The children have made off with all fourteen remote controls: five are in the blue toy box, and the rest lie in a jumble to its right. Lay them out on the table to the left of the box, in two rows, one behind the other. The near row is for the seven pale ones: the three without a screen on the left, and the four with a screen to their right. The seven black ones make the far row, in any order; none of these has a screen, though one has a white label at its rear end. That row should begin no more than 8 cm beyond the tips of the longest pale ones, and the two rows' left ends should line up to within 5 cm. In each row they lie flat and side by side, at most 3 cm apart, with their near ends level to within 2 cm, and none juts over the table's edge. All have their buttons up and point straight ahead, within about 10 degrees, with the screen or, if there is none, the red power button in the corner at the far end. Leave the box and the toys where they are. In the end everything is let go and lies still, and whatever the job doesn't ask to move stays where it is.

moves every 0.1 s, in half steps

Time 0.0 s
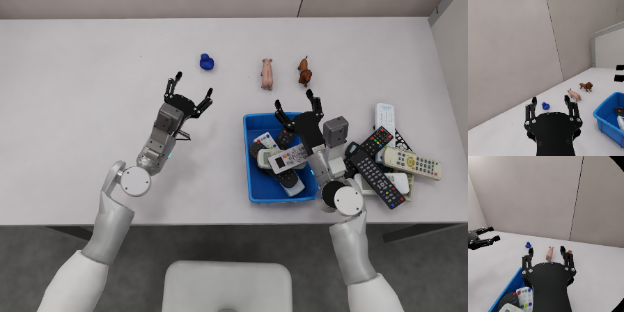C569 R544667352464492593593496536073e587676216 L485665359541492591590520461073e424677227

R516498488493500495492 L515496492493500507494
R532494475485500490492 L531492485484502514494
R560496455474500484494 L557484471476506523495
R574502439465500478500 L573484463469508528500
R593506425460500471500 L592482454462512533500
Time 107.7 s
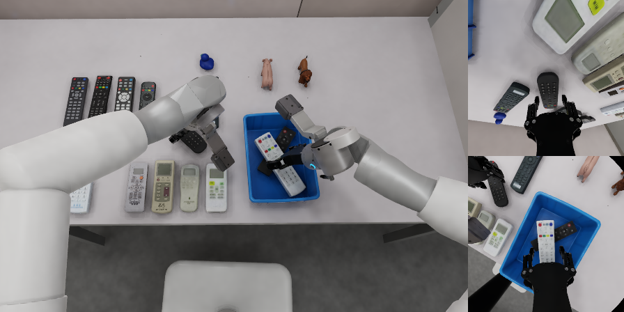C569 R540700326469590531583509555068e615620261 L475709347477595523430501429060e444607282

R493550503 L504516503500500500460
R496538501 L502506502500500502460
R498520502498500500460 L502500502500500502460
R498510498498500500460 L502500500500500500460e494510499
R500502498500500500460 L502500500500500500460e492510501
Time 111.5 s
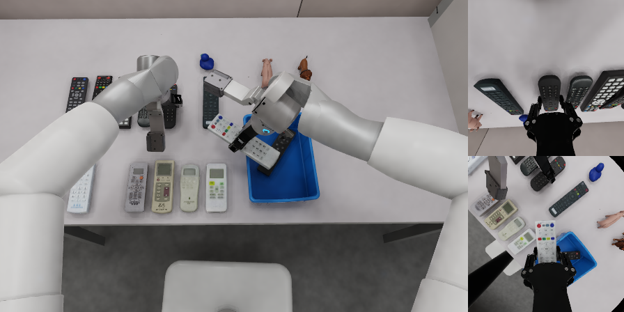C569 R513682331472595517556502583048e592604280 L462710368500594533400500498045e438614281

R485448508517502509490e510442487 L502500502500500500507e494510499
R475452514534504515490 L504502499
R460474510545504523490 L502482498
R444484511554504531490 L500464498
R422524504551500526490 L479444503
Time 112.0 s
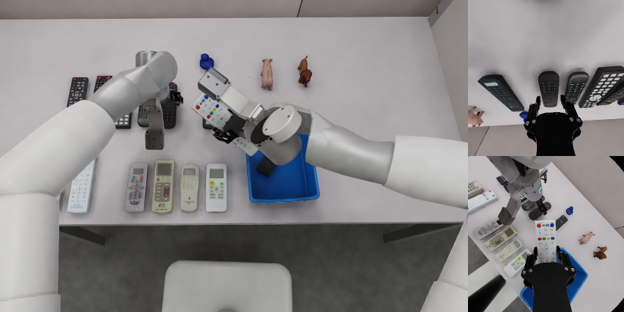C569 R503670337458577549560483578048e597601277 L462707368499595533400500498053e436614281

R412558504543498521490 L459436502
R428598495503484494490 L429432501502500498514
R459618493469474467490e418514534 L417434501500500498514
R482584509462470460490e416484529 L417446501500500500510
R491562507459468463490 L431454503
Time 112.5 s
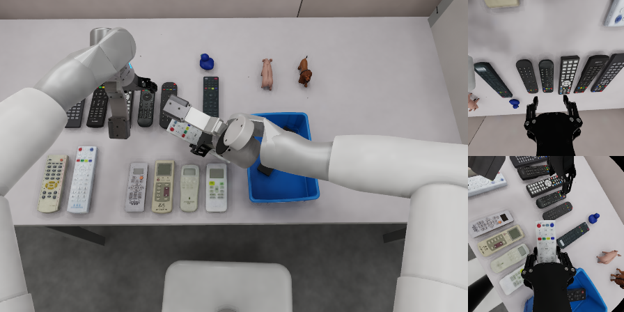C569 R487691335458584535540482590048e579610285 L444691368500595533400501498067e423604277

R500542514465466466490 L450468498
R505534517468466469490 L462474500
R512526516475472476490 L484486499
R513516518482476483490 L496494501
R513522518493486491490
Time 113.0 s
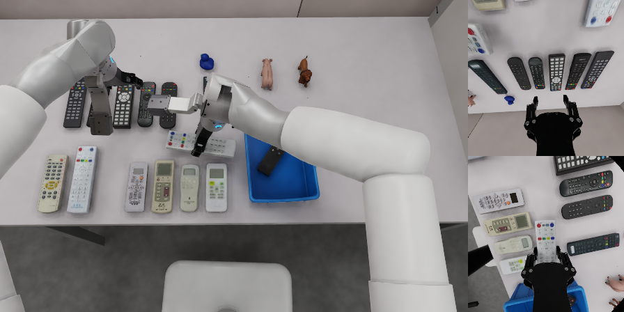C569 R486700335471596502513502599048e559606287 L437687368500594533400501498067e419601275

R511530518503496494490e488524500
R513542510e498536500
R506544503
R505532505
R505520507
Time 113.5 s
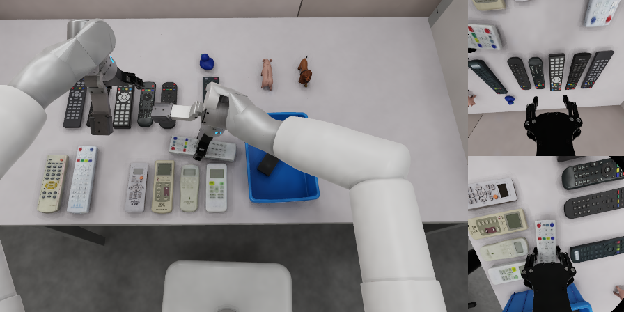C569 R487709336472596502513502599048e557613287 L437687368500594533400501498067e419601275

R509508509502496498514
R509500509502496498514e504502501
R511498508500498498512e504502501
R505494505
R507470507
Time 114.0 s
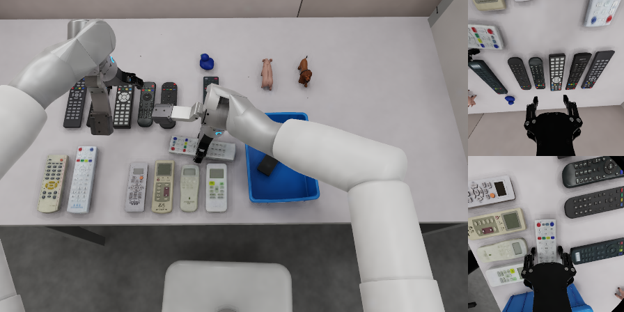C569 R487710336472596502513502599061e560615287 L437687368500594533400501498067e419601275

R509446507
R545430511510498504512 L511494492498490498500
R580424508517498509512e621460491 L525488484495482493500
R610422507519502509508e650464475 L548482475492468489500
R613420502517502511500 L562482467490456486500
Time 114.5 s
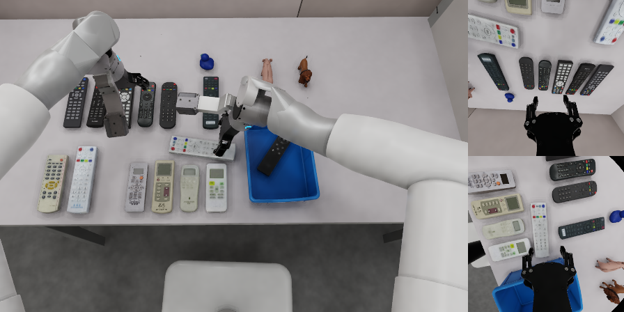C569 R504694337468594512514492599072e581607283 L444685364500596528402506479067e420600276

R619422503519500511500 L580486458488450484500
R623424503520500511500 L582488452488444486500
R628432500519500511500 L589492449486442488500
R630438500519502511500e615492403 L591494448486444488500
R620452499515502510500e596506406 L587498447486442488500
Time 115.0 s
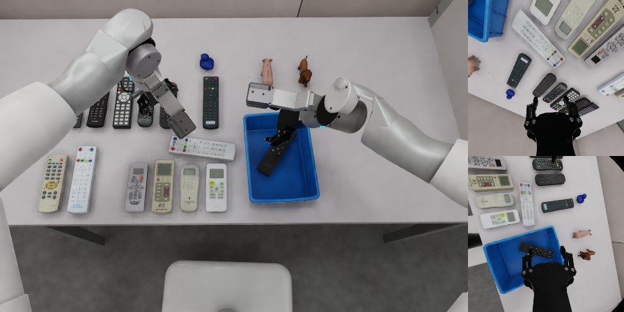C569 R535677339459586529517476596072e611601265 L465683352501599516428512431067e426599277

R606464494512502512500 L586504445485440490500
R576488494509500507500 L585508447485442494500e545490511
R556504495505500505500 L588512445485442494500e551490510
R525510494 L569516458488448498500
R509508493 L559522463488454500500
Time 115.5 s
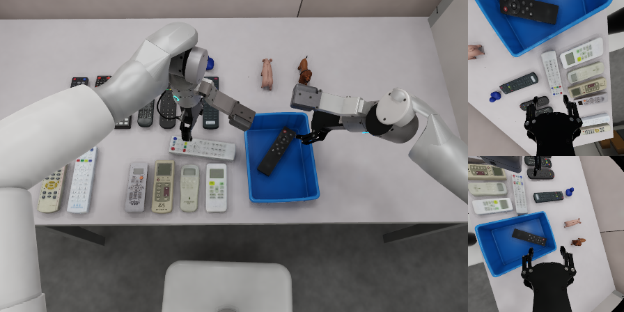C569 R550674339455582536520470593072e622602252 L486685339501600504473504404067e435598279

R499504494 L543526472490466498500
R499504494 L529526482494476499500
R499504494 L511516494498486500500e516500502
R499504494 L505506497e510492500
L493498505
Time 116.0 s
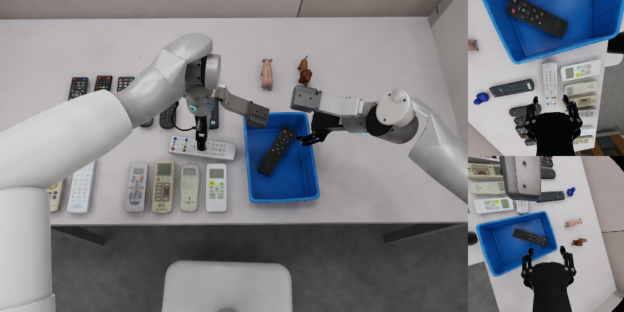C569 R550675339455582535519471594072e622602252 L491690336502600500488501401067e439600280

hold
hold
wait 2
L494518497
L491538494
L487562490498502500500
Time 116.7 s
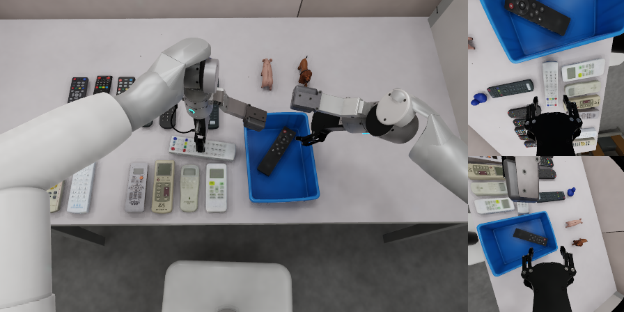C569 R550675339455582535519471594072e622602252 L490694336502600501487501401067e439602281

L489574492
L491572494
L494566497
L498550498
L499538496
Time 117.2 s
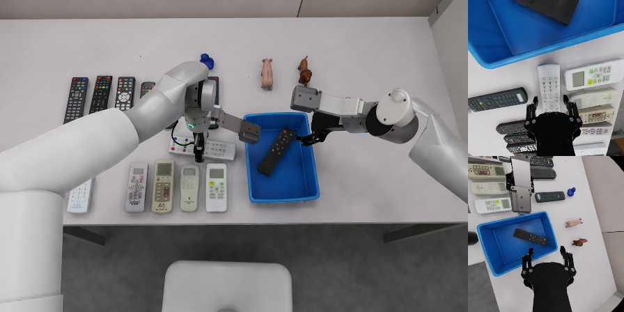C569 R550675339455582535519471594072e622602252 L489708336502600500487501401067e440610281

L500518500500502502460
L500508500500502502460
L500502500500500500460
L498502500500500500460
L498502500500500500460
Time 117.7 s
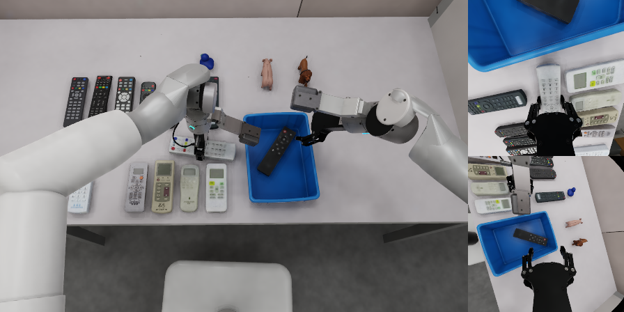C569 R550675339455582535519471594072e622602252 L489710336501600500486500401048e441612281

L498502500500500500460
L498480500
L500458500
L483438495500514500490
L463432488500526498490
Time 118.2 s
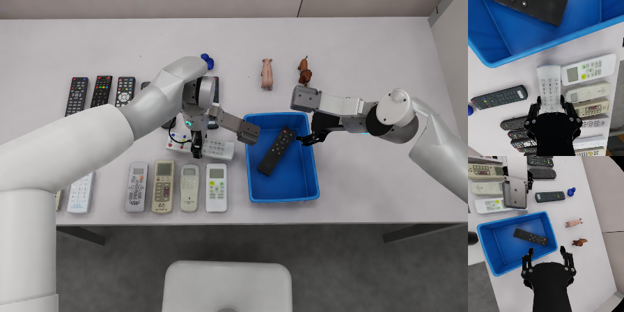C569 R550675339455582535519471594072e622602252 L487702334502600499479500402048e436606280

L425448478502546500490
L402464466502562500490e420438471
L391478457500568502490e415448462
L389480460500568502490
L391484457498566500490
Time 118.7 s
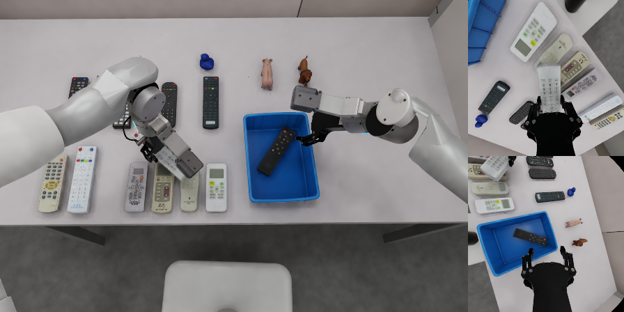C569 R550675339455582535519471594072e622602252 L465695326501600500433500425048e418595274

L391488457500566500490
L393494459500566500490
L393498457498566500490e415514438
L405506461498558498490e420530441
L420514465499552496490
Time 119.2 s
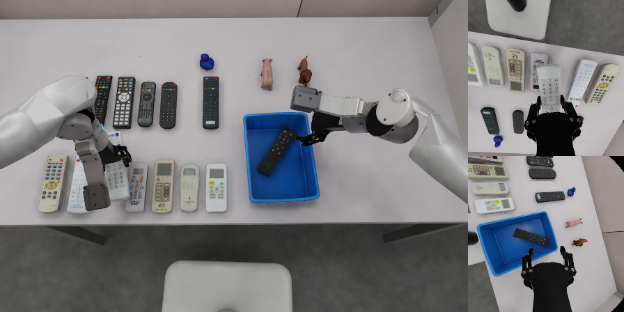C569 R550675339455582535519471594072e622602252 L434695315500600499402500482048e397596259

L447520474500540498490
L466522483500526498490
L489514490498512498490e485524490
L499504496e493516495
L504498501
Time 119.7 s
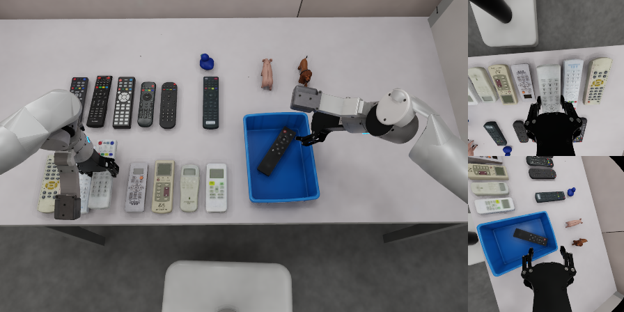C569 R550675339455582535519471594072e622602252 L428699312500600498400500498048e392600254

hold
hold
R516492501504500501500 L506516503
R532486501508502501500 L508532501
R562490502514504500500 L508544501
R581498503518504501500 L504546501
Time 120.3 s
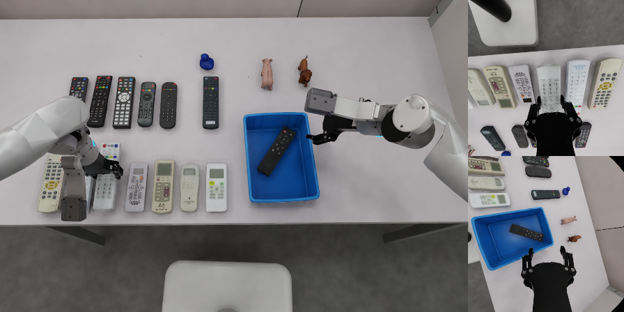C569 R558673339455579541520464591072e625603246 L429705312501600498400501498048e393603256

R589508500516506502500 L502538500
R585512499516506502500 L500528500
R567512500512506502500 L502514502500500500514
R551510498508504501500 L502504502500500500509
R525506498 L502500502500500498507
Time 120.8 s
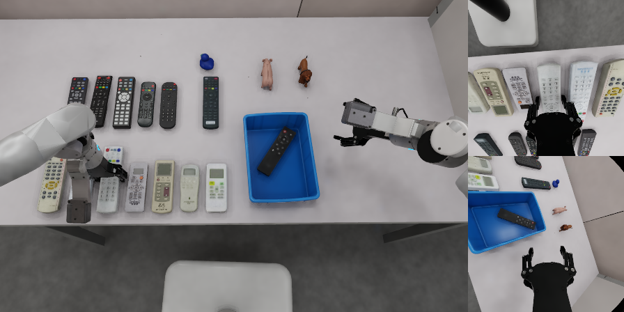C569 R574674340454573551523454586072e630605235 L429710312501600498400501498057e394605257

R512506500
L498476502
L500452502
L521438507504486499500
L541440508507472497500
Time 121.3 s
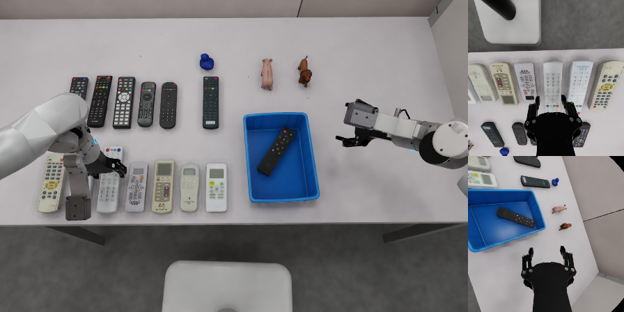C569 R575674340455573551524454586072e630605234 L432701313502600499400502490057e393601256

L571454513509454495500e507486505
L591468516509442493500
L601478512510440489500
L599480512510438489500
L601482512506438487500
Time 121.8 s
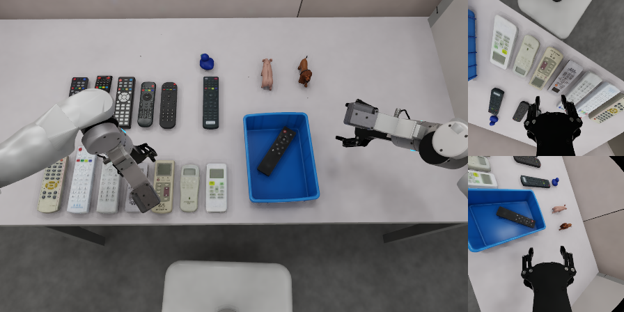C569 R575675340455573552524454586072e630605234 L455693317508599510421512440057e397600260

L603482512506440485500
L603482514507440483500
L603484512507440483500
L601486514505440483500
L603486512503440480500
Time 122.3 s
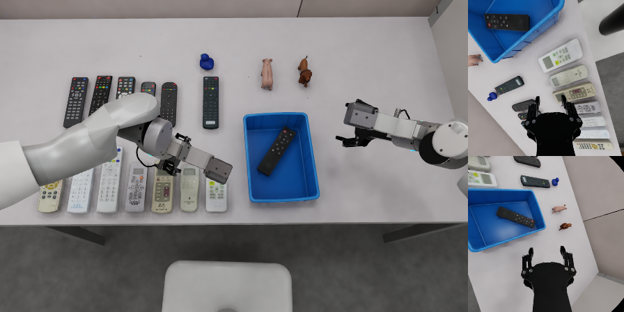C569 R575675340455573552524454586072e630605234 L481689321514597521470525408057e406604268

L603486512503440478500
L603488512502442476500
L605492513500442474500
L605492513500440474500
L606494509496440471500
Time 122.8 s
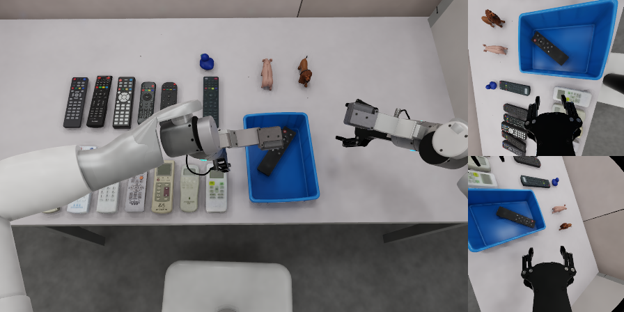C569 R575675340455573552524454586072e630605234 L506686324522593531523526406057e418619275

L606490523500432472500e575532526
L618494525497422467500e587554524
L630500521494414463500e600558522
L625508516492414462500e603558516
L614516512487416464500e602558510
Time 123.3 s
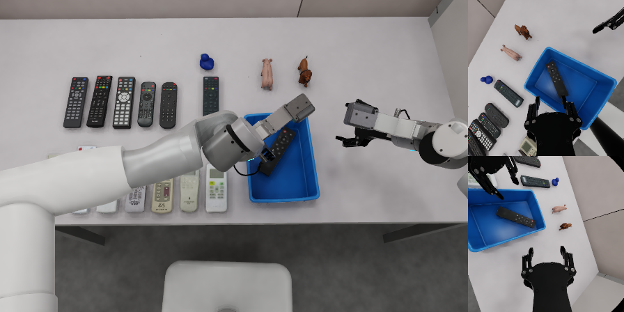C569 R575675340455573552524454586072e630605234 L529684330527586543569513429057e431625278

L582526505488436474500e581548503
L549526500494470485500
L515512506499488494500
L504504501
hold
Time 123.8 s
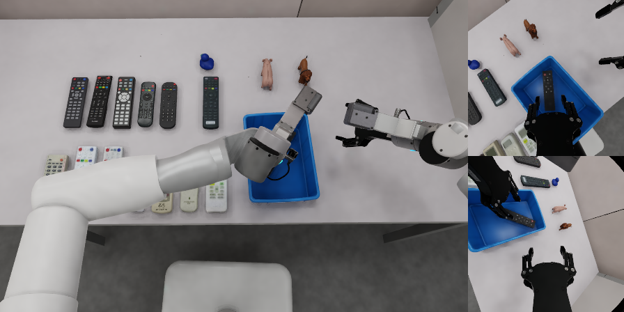C569 R575675340455573552524454586072e630605234 L538688331527585545584502446057e442632278

hold
hold
L504516511
L511534522
L512560528
L513572530
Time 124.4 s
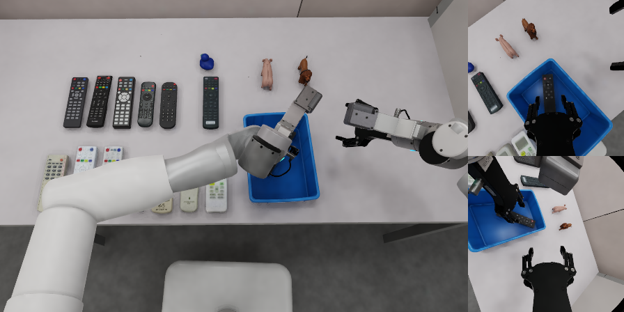C569 R575675340455573552524454586072e630605234 L540695335527585545584502446057e445634278

L509572522
L506566515
L504552511
L503538507
L501520504500500500460
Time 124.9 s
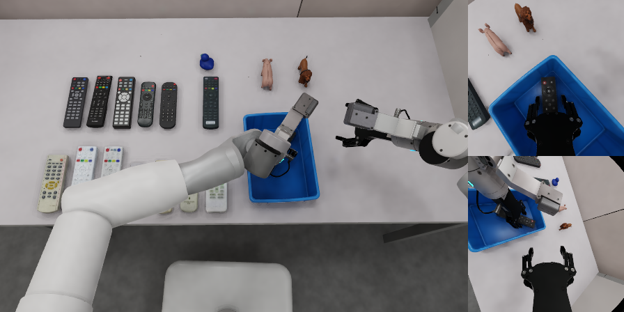C569 R575675340455573552524454586072e630605234 L542707339527585545584502446050e450637277

L500508500500500500460
L498502500500500500460
L498502500500500500461
L498502500500500500461
L498502500500500500461
L498480498
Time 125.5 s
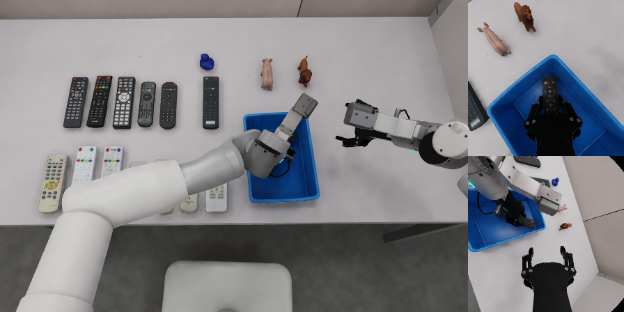C569 R575675340455573552524454586072e630605234 L542708339527585545584502446040e451637277

L499456494
L503416494
L503392492
L485390506502496498490e479476507
L465398517502492498490e473476506
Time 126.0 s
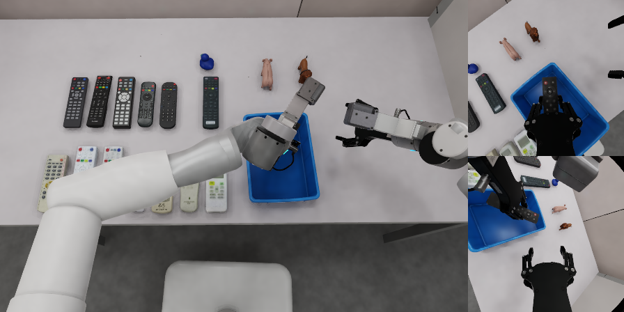C569 R575675340455573552524454586072e630605234 L541690337526586545585502447040e447632278

L424444545498482498490
L396478567498474500490
L375504575498468502490
L381506574500470500490
L379512572500470500490
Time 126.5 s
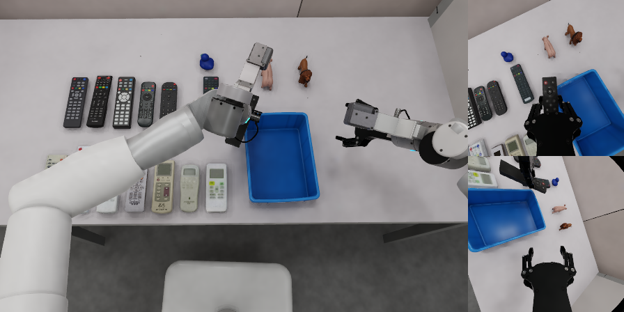C569 R575675340455573552524454586072e630605234 L513685353515586548595501469040e434630278

L379518572498468500490
L381524572500468500490
L381526572500470500490
L395532560500472498490
L406534554502474498490
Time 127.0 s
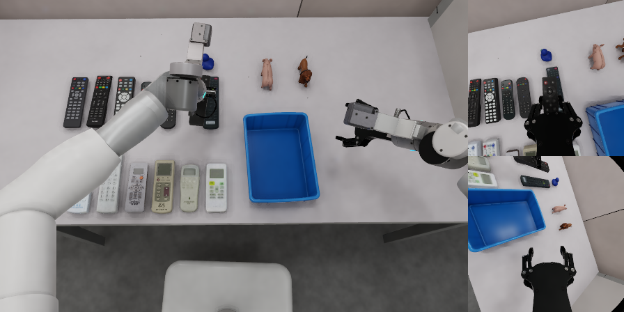C569 R575675340455573552524454586072e630605234 L487691369503586550600501492040e428631276

L438536535502482500490
L458534524500488500490
L482520509
L493506503
hold
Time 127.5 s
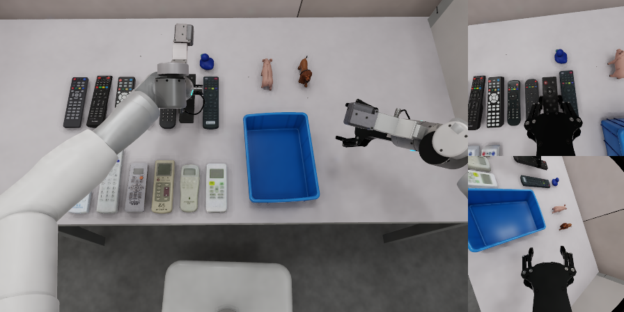C569 R575675340455573552524454586072e630605234 L477697374499586551600500502040e428633276

hold
L501514504502498500490
L501532508504496501490
L501548504
L500550500502498502490
L498538500
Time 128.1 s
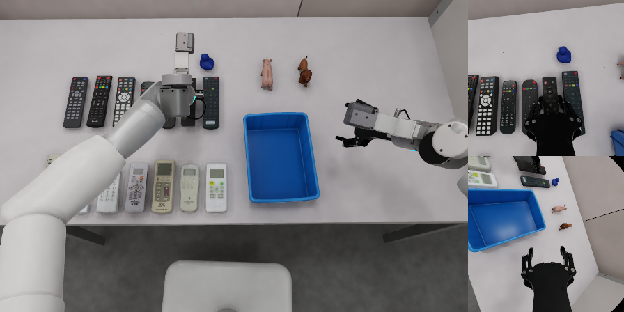C569 R575675340455573552524454586072e630605234 L477705375497585553600501504040e431636275

L500530498
L500514500500500500514
L500506500500500500509
L502498500500500500507
hold
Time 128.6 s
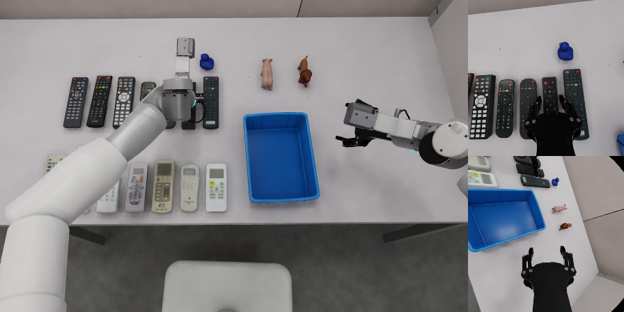C569 R575675340455573552524454586072e630605234 L477708375497585553600501504048e431636275

L502472500
L504446501
L501410504502502498524
L502396502500502500524
L501408504502500500516
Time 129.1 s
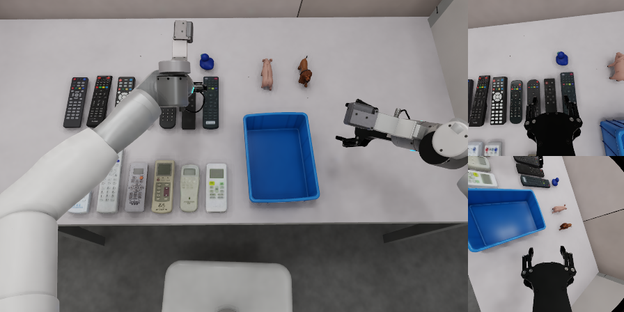C569 R575675340455573552524454586072e630605234 L477692375497585552600501504070e428632276

L503428505e495486503
L500466502e498498500
L502488502
hold
hold
